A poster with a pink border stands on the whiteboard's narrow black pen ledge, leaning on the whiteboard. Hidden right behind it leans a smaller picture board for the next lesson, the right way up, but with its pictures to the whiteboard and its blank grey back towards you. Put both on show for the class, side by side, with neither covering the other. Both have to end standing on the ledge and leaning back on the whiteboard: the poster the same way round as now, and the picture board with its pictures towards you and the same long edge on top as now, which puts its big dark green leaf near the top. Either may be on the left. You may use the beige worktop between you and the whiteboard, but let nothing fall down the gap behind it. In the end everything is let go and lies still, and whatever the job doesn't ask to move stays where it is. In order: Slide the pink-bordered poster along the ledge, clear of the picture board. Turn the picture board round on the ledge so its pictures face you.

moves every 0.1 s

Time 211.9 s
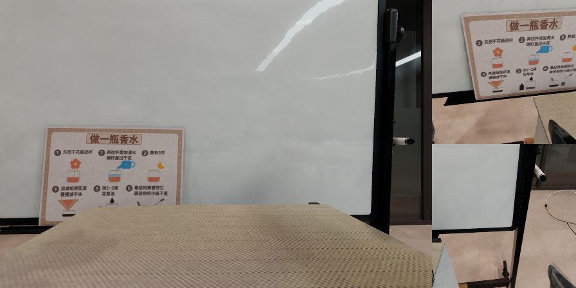C500 R579500319505517598600498495082 L423499320503518598600505496082

L502500506499498495500
L503499513498496490500
L504495522498492484491
L505489528499489479491
L507485535500486474488
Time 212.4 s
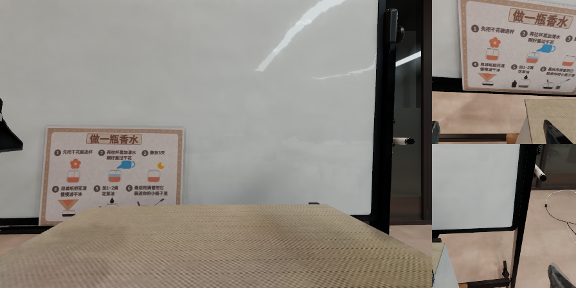C500 R579500319505517598600498495082 L426502328500528596599486505072

L508485538500484471493
L509487542499483467488
L510489544497482465491
L512491545496482464487
L512494544495482463491
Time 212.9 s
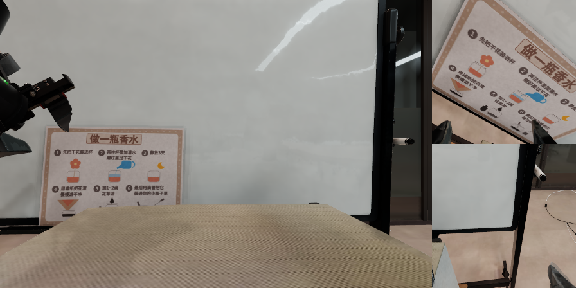C500 R579500319505517598600498495082 L432499348491538592576442531054

L513499542493483464488
L514500542493483464492
L514501539493484466489
L515502535493485468492
L514502531493487471490
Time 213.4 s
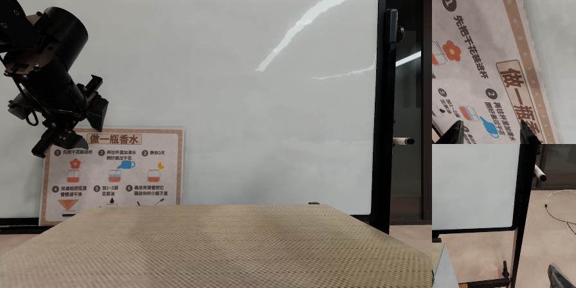C500 R579500319505517598600498495082 L439499368493552585528420552037

L513502528494488473493
L511502521495490479493
L508501517496492483500
L504500509497495490500
L502499506500498495500
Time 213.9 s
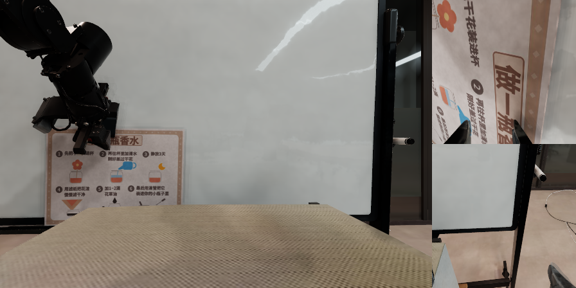C500 R579500319505517598600498495082 L443501375496561579501421561029

L500495505502500498500
L500494505503500499500
L500494505
L500494505
L500494505
L500494505
L500494505
L500494505
L500494505
L500494505
L500494505
L501495500503498499500
L502495495503496499500
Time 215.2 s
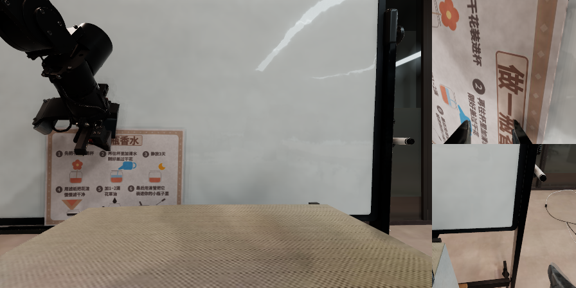C500 R579500319505517598600498495082 L443501375496561580499420561029

L502491491502496499500
L500487488
L500483489
L499481490
L498481494
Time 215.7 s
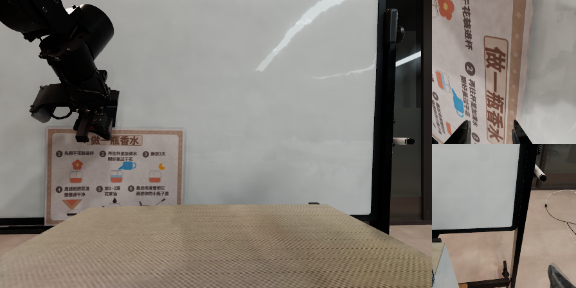C500 R579500319505517598600498495082 L445494371495559581497419559029

L498482496
L498490497
L498496497
L498499497
L498499497
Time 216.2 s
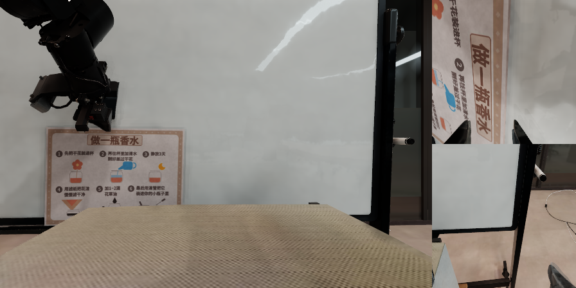C500 R579500319505517598600498495082 L445491371495559580497419559029

L498498497
L498498498
L497498498
L497498498
L498498498
L499498497
L498498497
L498498498
L499499499
hold
L498499499
L498499499
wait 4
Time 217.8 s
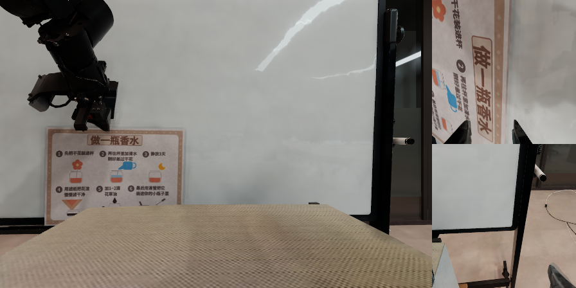C500 R579500319505517598600498495082 L444491371494560580497420560029

hold
hold
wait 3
L501500502
L501501505500501500500
L500504510
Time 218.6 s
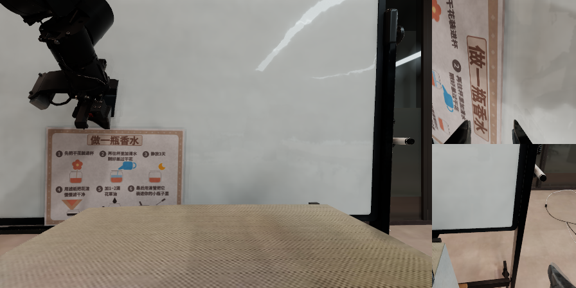C500 R579500319505517598600498495082 L444490372494559580497419559029

L501507514
L501507513
L501507509
L501509505
L501510503
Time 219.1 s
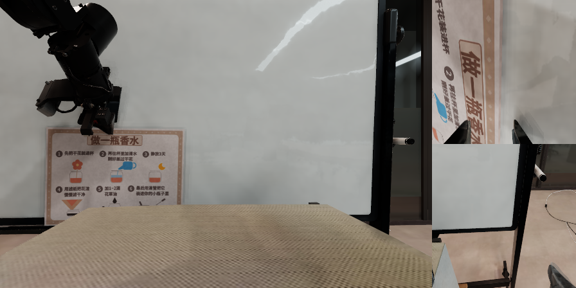C500 R579500319505517598600498495082 L444493375494559580497419559029

L501511501
L501511501
L501508501
L501506501
L501504501
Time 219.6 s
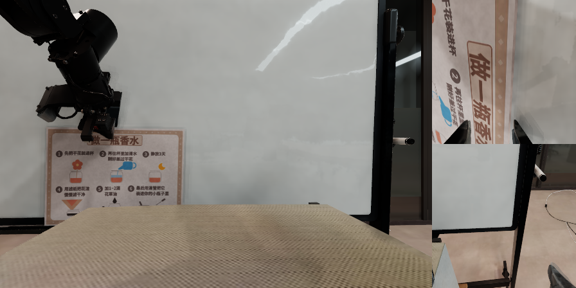C500 R579500319505517598600498495082 L444495376494559580497419559029

L501504501
L500503501
L500503500
L500502500
L500502501
L500502500
L500502500
L500502500
L501502500
L501502500
L500502500
L500502498
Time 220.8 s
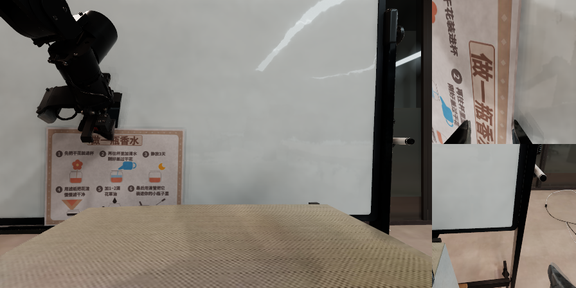C500 R579500319505517598600498495082 L444496376495559580497419559029

L501503496
L501503493
L501503490
L500503488
L500502488
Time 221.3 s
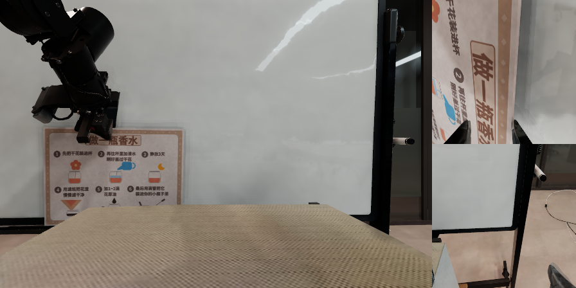C500 R579500319505517598600498495082 L444496373495559581497419559029

L500498489
L500494490
L499499491492502498500
L499506493485504496500
L501511491475507491495
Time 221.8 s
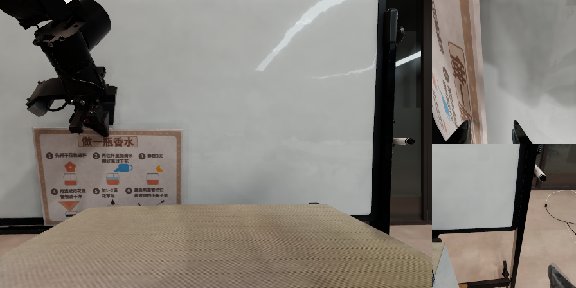C500 R579500319505517598600498495082 L445494370500567574497426567028

L501515488468509488495
L502516481466509487485
L503516476466508487488
L504513475472505491486
L503509478478502495491
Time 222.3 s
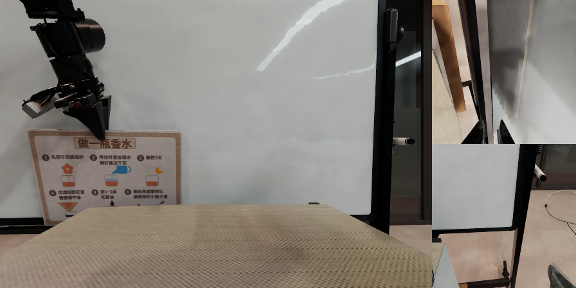C500 R579500319505517598600498495082 L445499364519591537495463593006

L502505485488501499490
L501503491494500499500
L501501496
L501501496
L501501496
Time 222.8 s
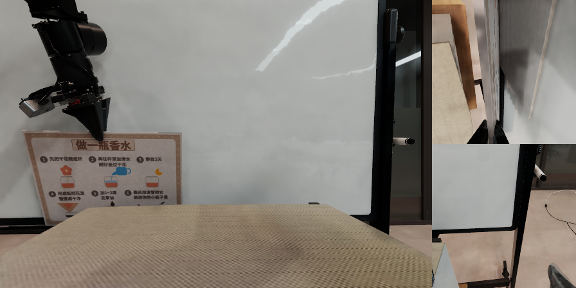C500 R579500319505517598600498495082 L445499361519593531495469595003

L501502497
L501502497
L501501497
L501502497
L501502497
L501502497
L501502497
L501502497
L501502497
L501501497
L501501497
L501501497
L501502497
L501498495
L501495493
L507491490
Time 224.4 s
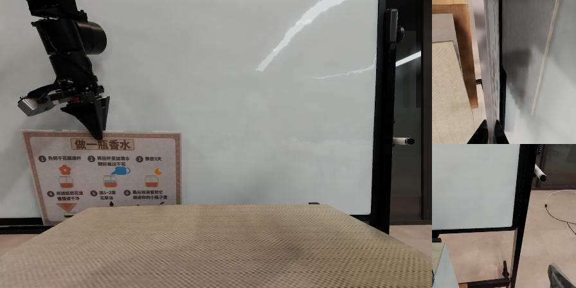C500 R579500319505517598600498495082 L445499360519593530495470595003

L513488490
L523490494
L530492500
L537495503
L541498506
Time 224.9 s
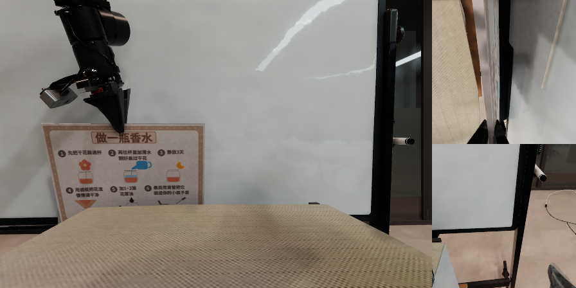C500 R579500319505517598600498495082 L459496358521594528495472596003

L545498507
L547497508
L549497507
L549498507501499501497
L548498507
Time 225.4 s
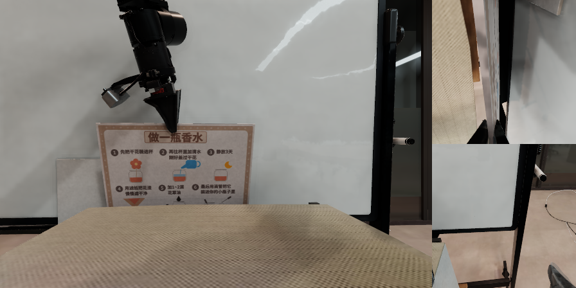C500 R579500319505517598600498495082 L483496360521594527496473596003

L546498507
L541498506
L537499506
L529500506
L522500506
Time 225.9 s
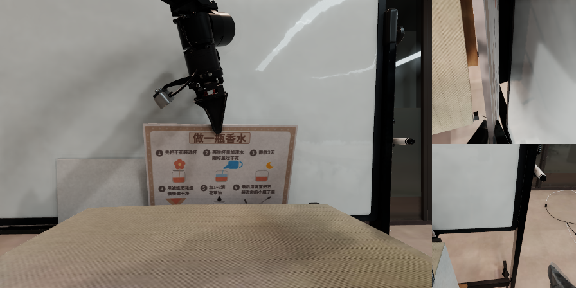C500 R579500319505517598600498495082 L503496361521594527496473596003

L512500505
L505499505
L501498505
L499497504
L499498504
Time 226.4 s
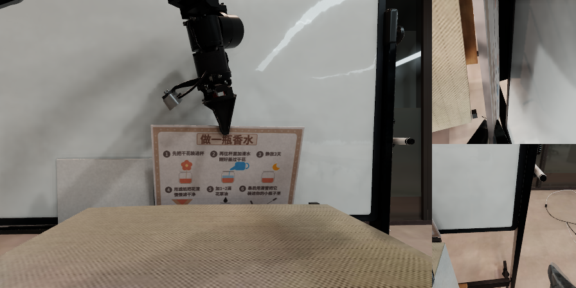C500 R579500319505517598600498495082 L505497362520594527495474596003

L499497504
L499497504
L499497504
L499497504
L500496504
L500496504
L499496504
L499497504
L499497504
L499497504
L498500508501500500497
L496502511500500500497
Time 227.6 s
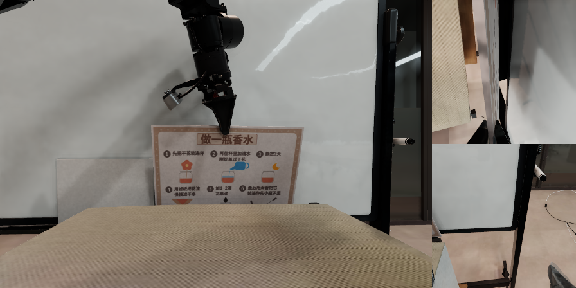C500 R579500319505518598600498495082 L505497363520594526495474596003

L495503509498501500497
L496500504498501501497
L499498500498501500497
hold
L498499502
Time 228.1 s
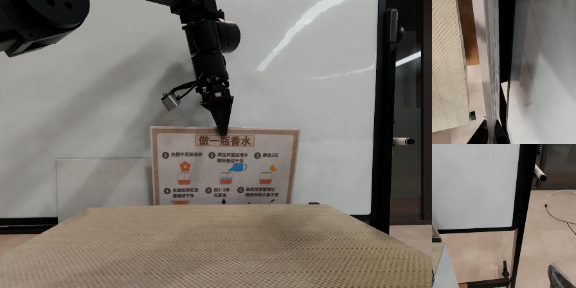C500 R579500319505518598600498495082 L504498364520595523495477597003

L498499502
L499499502
L499499503
L499500503
L499499503
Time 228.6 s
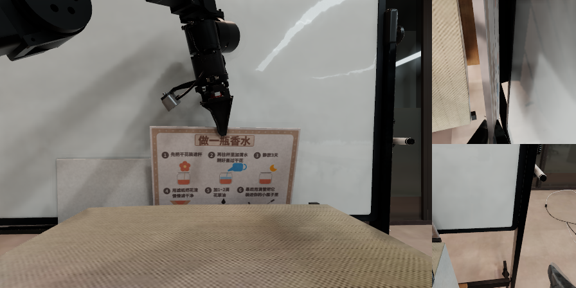C500 R579500319505518598600498495082 L504497364520595523495478597003

L499499503
L499500503
L499499503
L499499503
L499500503
